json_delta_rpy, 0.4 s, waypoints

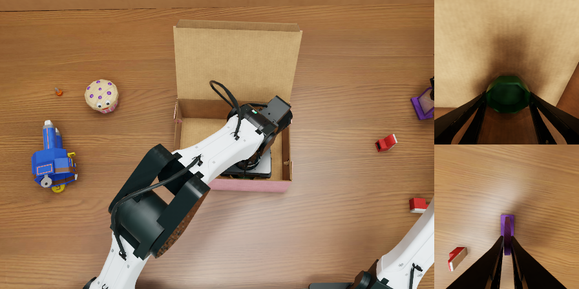R 438 -483 80, 24 4 -97, 18 -98 0, 9. L 287 -30 19, -2 0 -100, -7 -100 0, 59. Camera 23 42 902, 35 -1 -94, -3 -100 0

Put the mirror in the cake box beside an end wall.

{"right": {"grip": 0.00}, "left": {"position": {"x": -1.4, "y": 1.6, "z": -1.6}, "rotation": {"roll": 0.4, "pitch": 0.3, "yaw": 0.0}, "grip": 0.96}}
